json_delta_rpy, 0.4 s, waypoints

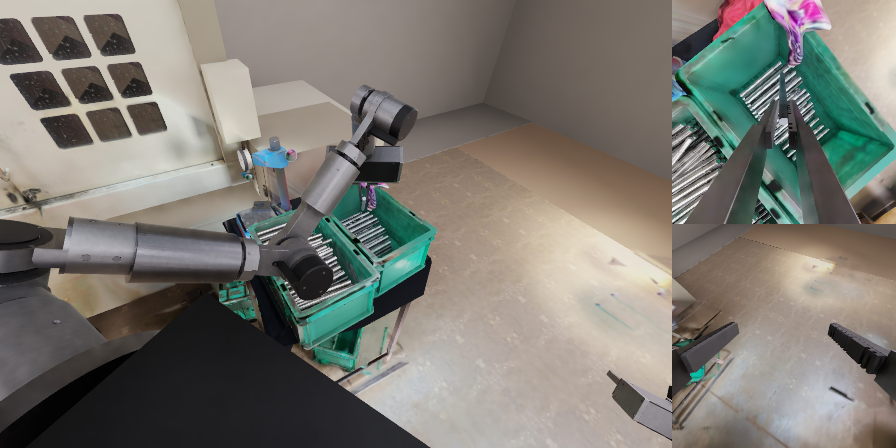R 665 -387 -30, 76 2 -65, 0 -100 -4, 92. L 687 303 188, 37 14 -92, 44 -90 5, 10. Base. Head 33 42. Camera 132 30 644, 62 40 -67, 54 -84 0

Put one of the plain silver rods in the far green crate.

{"right": {"position": {"x": -0.1, "y": -0.1, "z": -0.2}, "rotation": {"roll": 0.0, "pitch": 0.1, "yaw": -0.1}}, "left": {"position": {"x": 21.9, "y": -25.8, "z": -23.6}, "rotation": {"roll": 0.2, "pitch": 6.0, "yaw": 6.6}, "grip": 0.00}, "base": {"forward": 0.1, "left": 0.0, "turn_left": 0.0}, "head": {"pan": -0.1, "tilt": 0.0}}
